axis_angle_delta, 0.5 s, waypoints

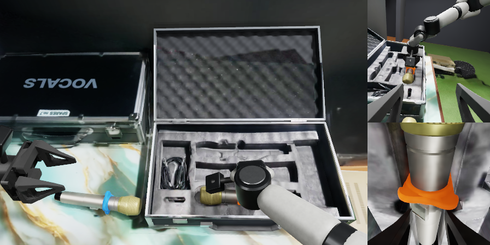R 471 -217 50, 0 -19 -98, 100 3 -1, 37. L 416 185 266, -1 -100 -4, -98 0 18, 61. Camera 191 -84 785, 56 7 -83, 6 -100 -4

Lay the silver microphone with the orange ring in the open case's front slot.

right position: 0.3 0.0 8.4; rotation: 0.58 0.29 0.76 0.1; gripper: 4.0
left position: 0.0 0.0 0.0; gripper: 6.2
